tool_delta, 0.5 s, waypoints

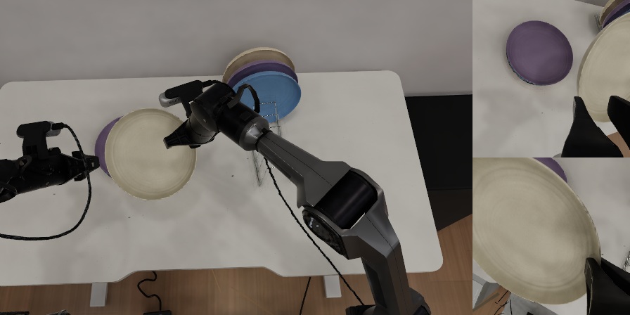R -98 759 381, -27 94 19, 87 15 47, 3. L -307 732 315, 37 79 48, 92 -38 -8, 30. Camera 994, -1 91 41, 100 1 0

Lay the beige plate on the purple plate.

R500500500500500500497 L497499559499495501501
